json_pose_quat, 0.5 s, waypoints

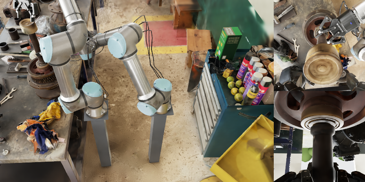R 223 551 351, -16 95 -26, -99 -17 0, 42. L 220 548 581, -32 19 -93, -50 -86 -1, 88. Camera -1021 39 1317, 67 -6 -74, -9 -100 1
{"right": {"position": [0.223, 0.551, 0.351], "rotation": [0.392, -0.609, 0.511, 0.464], "gripper": 0.042}, "left": {"position": [0.220, 0.548, 0.581], "rotation": [0.052, -0.948, 0.255, 0.184], "gripper": 0.088}}

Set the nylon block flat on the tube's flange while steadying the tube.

{"right": {"rotation": [0.392, -0.608, 0.511, 0.464], "gripper": 0.081}, "left": {"position": [0.222, 0.548, 0.585]}}
